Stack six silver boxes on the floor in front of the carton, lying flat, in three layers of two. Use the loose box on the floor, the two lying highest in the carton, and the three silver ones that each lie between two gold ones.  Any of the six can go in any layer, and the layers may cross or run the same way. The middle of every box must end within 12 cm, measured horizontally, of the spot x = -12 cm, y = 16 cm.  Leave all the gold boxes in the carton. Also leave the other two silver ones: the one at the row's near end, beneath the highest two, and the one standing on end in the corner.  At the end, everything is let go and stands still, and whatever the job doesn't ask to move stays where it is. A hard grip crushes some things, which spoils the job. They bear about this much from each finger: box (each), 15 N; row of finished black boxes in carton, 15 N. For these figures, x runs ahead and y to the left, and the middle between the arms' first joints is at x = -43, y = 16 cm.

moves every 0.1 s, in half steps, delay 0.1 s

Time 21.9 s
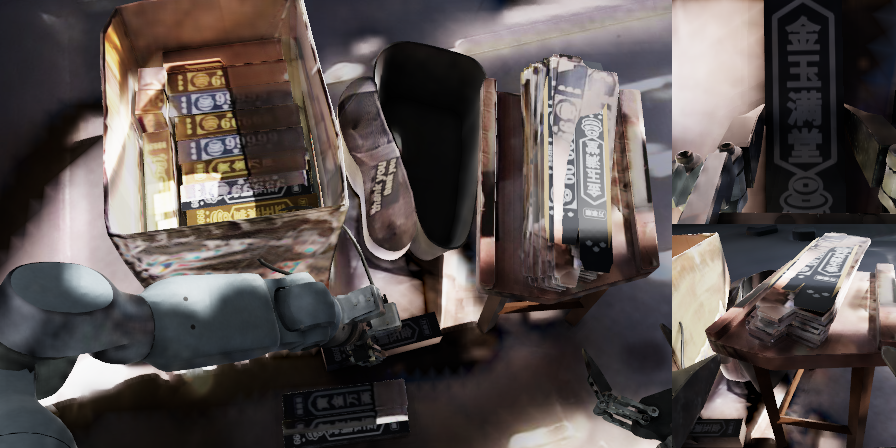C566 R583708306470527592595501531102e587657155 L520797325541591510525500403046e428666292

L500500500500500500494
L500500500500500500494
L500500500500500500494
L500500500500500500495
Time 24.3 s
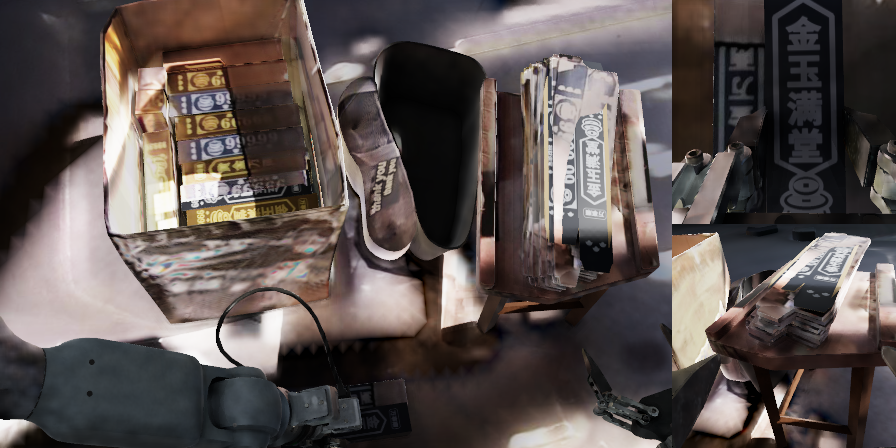C566 R583708306470527592595501531102e587657155 L504786288542591506515500401042e404658284

hold
hold
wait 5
L500500500500502500514
L500500500500502500512
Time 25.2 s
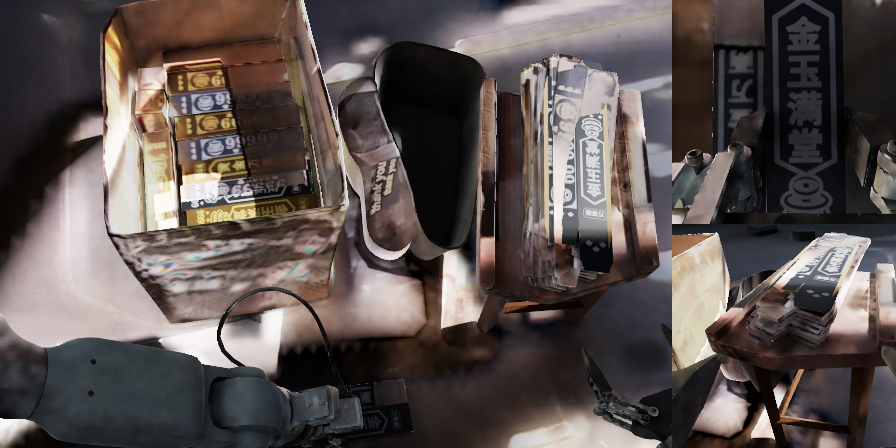C566 R583708306470527592595501531102e587657155 L505786287542591505514500401044e404658284

L498500502500500500509
hold
hold
hold
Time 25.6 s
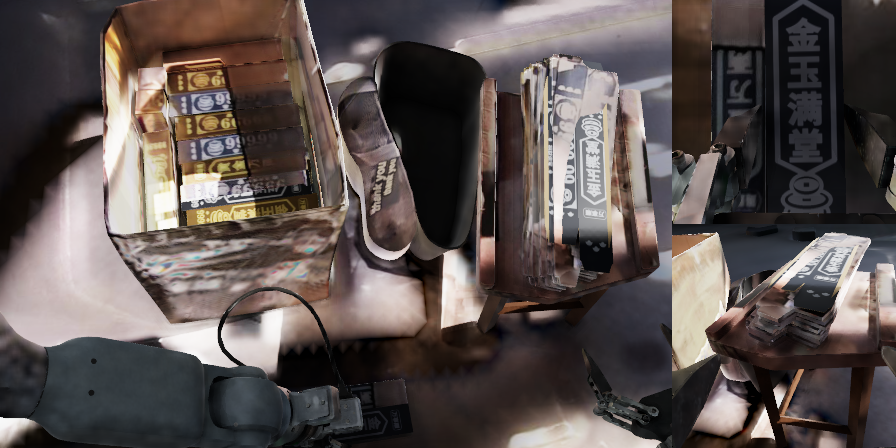C566 R583708306470527592595501531102e587657155 L505786287542591505514500401053e403657284

hold
L498468500
L500436500
L506400504
L506380502
L499372514
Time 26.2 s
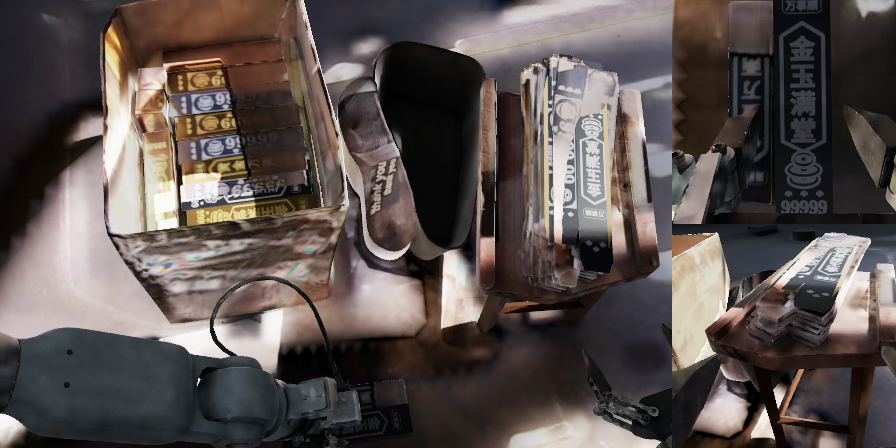C566 R583708306470527592595501531102e587657155 L503769288541591505514499401053e397648283

L493370520
L480374535
L474376543e463398490
L469382552e469394486
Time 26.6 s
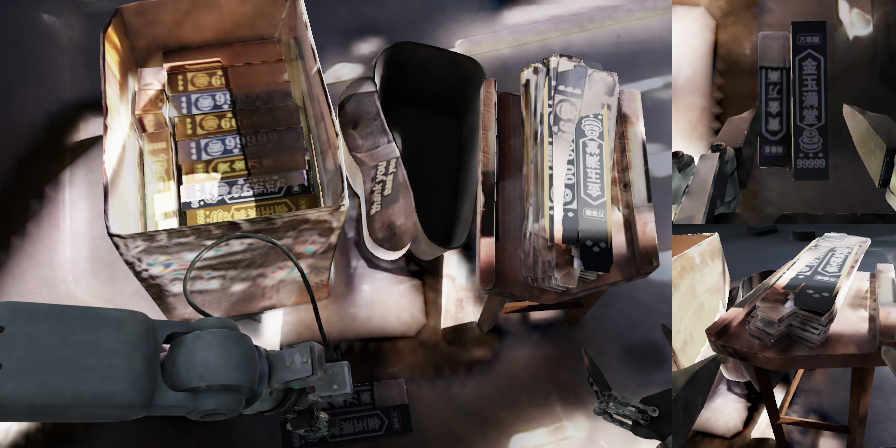C566 R583708306470527592595501531102e587657155 L499745294542591505514498401053e389632280

L465384556
L461388556
L463386558
L462390562500500500500
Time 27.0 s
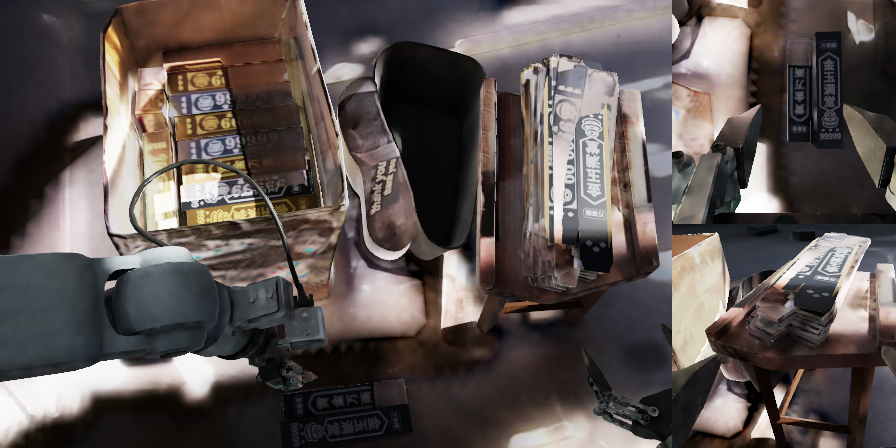C566 R583708306470527592595501531102e587657155 L491722304542591504514498401053e383614275

L462392568e490420469
L457406590e501424482
L452418599
L453440614502498500500
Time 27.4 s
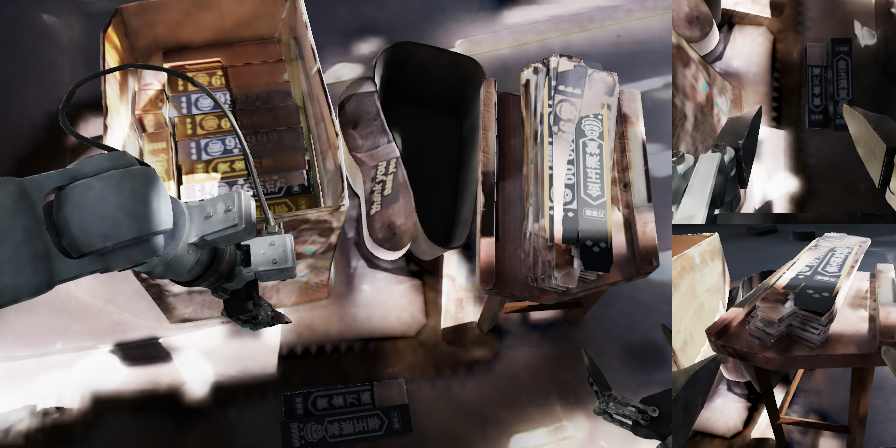C566 R583708306470527592595501531102e587657155 L483703319542591503513497401053e382602271

L457456622500498500500
L457478630
L458490634500498500500
L458502632498498500500
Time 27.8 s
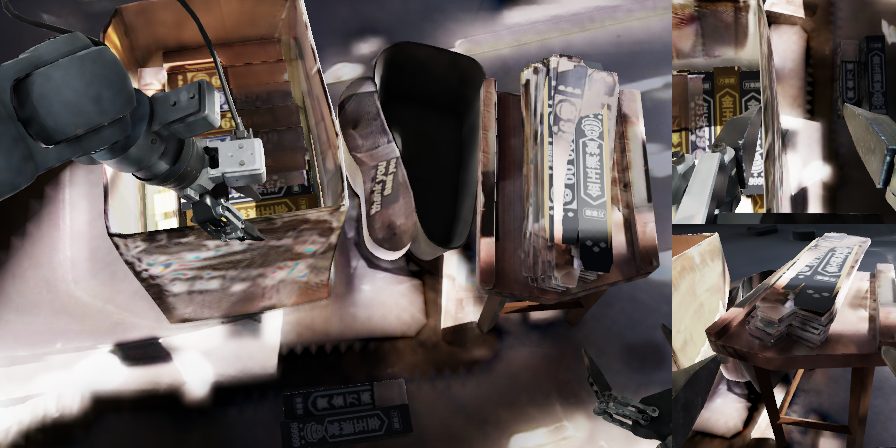C566 R583708306470527592595501531102e587657155 L476696342543590502512496401053e388598278

L456510632496496502500
L461538620
L464566608498496502500
L472604565494496502500
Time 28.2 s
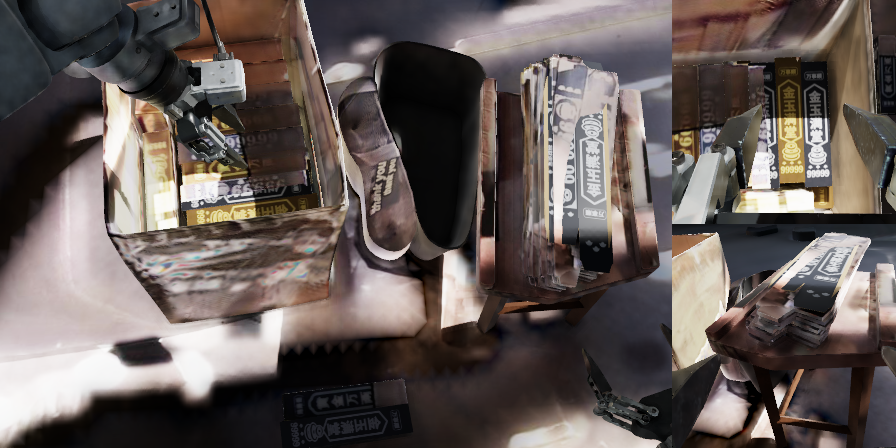C566 R583708306470527592595501531102e587657155 L470702366543590500512494401053e399603289

L482624533
L490634503494498500500e517594523
L496630492e515598515
L505610490494500498500
